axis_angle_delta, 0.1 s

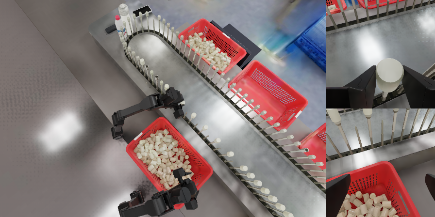R 356 -235 410, 78 0 -63, 0 -100 -1, 86. L 487 197 359, 78 -4 -62, -5 -100 0, 23. Camera 241 -93 1342, 12 29 -95, 93 -36 1

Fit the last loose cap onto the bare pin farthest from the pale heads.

right position: 0.0 0.0 0.0; rotation: -0.35 -0.83 0.43 0.1
left position: 0.0 0.0 -0.9; rotation: -0.08 -0.88 0.46 0.4; gripper: 0.0
